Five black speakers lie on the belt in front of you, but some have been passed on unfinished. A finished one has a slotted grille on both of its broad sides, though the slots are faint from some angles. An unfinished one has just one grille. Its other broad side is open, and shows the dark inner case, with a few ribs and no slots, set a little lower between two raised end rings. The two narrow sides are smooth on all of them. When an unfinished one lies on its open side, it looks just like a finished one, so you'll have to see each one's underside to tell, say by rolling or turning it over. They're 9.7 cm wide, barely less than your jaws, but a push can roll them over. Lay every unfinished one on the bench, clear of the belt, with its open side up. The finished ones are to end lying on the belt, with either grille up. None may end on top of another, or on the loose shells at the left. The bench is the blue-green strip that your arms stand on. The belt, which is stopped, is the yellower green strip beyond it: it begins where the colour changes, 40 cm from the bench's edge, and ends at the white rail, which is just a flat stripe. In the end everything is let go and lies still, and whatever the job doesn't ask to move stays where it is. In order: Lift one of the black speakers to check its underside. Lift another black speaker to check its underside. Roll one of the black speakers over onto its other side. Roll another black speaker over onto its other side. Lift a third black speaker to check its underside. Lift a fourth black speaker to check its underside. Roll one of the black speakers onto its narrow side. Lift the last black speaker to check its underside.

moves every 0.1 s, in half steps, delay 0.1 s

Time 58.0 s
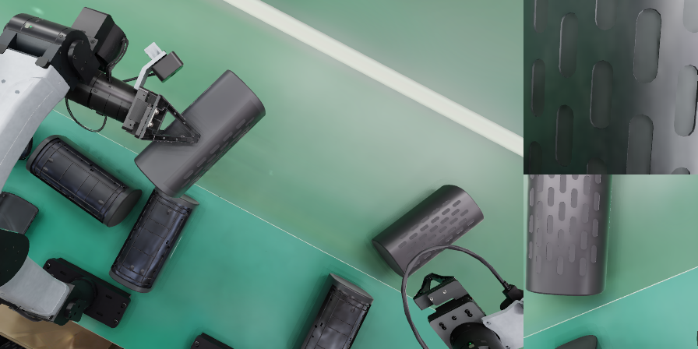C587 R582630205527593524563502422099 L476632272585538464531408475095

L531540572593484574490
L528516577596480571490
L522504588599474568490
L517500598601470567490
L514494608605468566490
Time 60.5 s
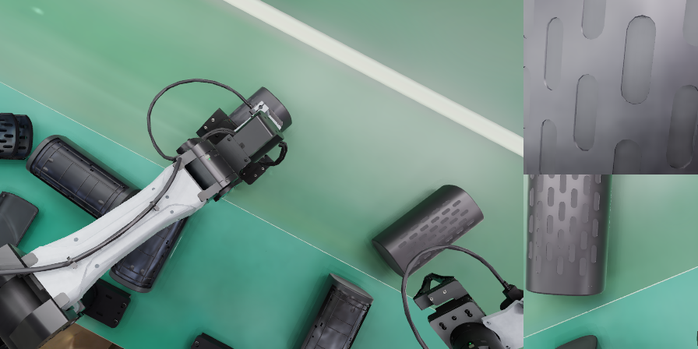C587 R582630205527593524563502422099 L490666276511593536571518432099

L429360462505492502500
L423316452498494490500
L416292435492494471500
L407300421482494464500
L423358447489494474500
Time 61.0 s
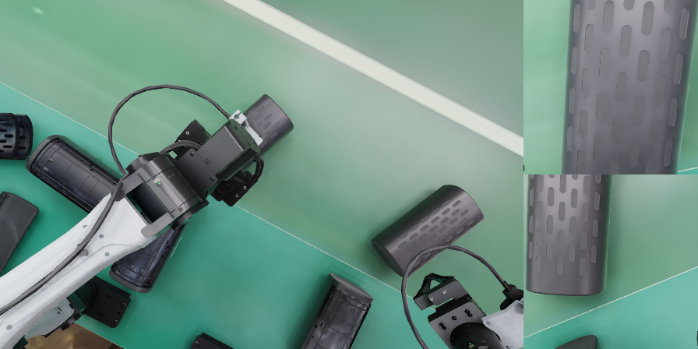C587 R582630205527593524563502422099 L481642263521595525572502431099

L447416471496494489500
L472460493
L479470508509496501500
L481468518515494501500
L480466522518494502500
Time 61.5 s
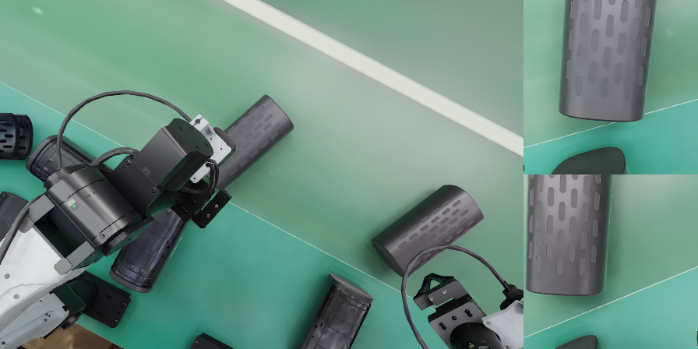C587 R582630205527593524563502422099 L476636257526595516572492431099

L480468522518494502500
L482468520515494501500
L485470518515494501500
L490476514511496502500
L495488510507498502500
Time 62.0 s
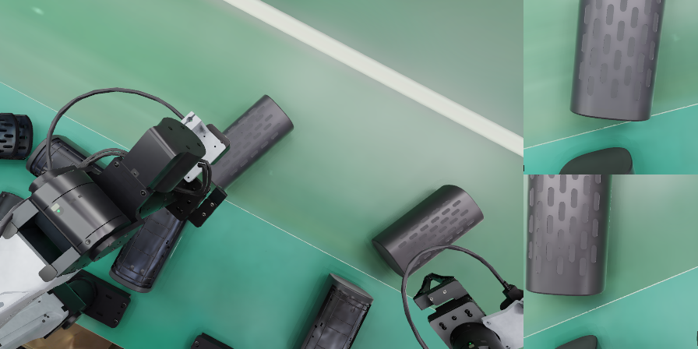C587 R582630205527593524563502422099 L474632259526594522574495432099

L498498505
L498504501
hold
L499504498
L499504498
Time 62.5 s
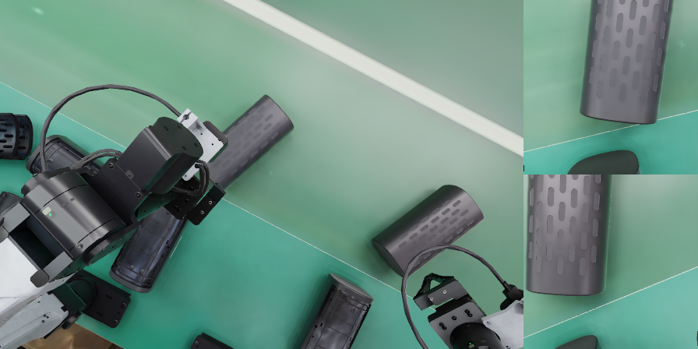C587 R582630205527593524563502422099 L474631260525594524574497433099

L499504498
hold
L501504497
L501504497
L501504497
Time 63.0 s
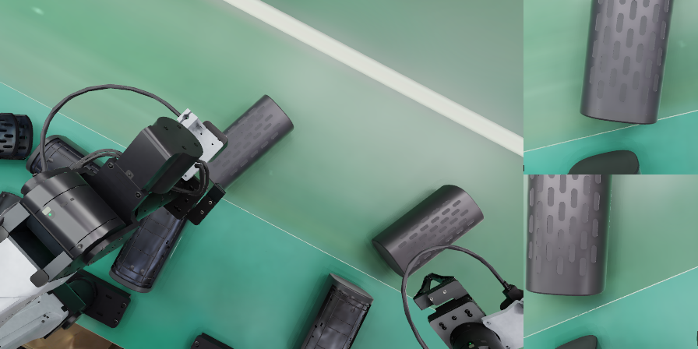C587 R582630205527593524563502422099 L474631260525594524574497433099

hold
L501504497
hold
hold
hold
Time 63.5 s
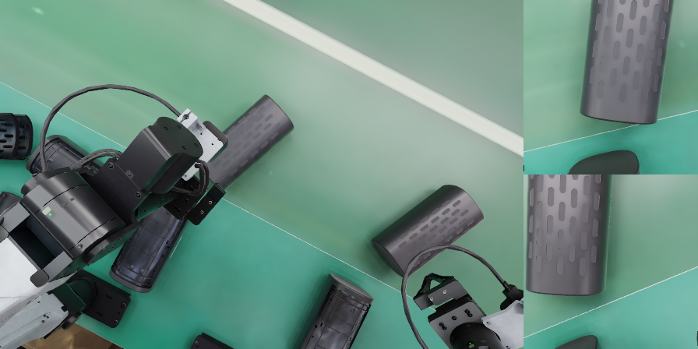C587 R582630205527593524563502422099 L474631260525594524574497433099

done
